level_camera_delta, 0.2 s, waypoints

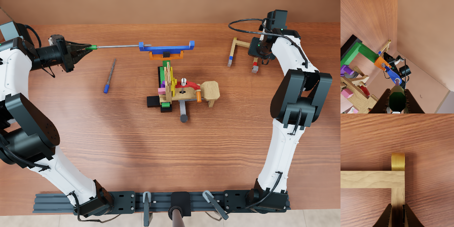R 368 763 522, 13 90 41, 96 -1 -28, 12. L -267 578 412, 80 35 50, -2 -81 59, 14. Camera 787, 0 95 31, 100 0 0

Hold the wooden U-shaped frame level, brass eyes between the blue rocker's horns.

R487425494509500498488 L499500500500499499486
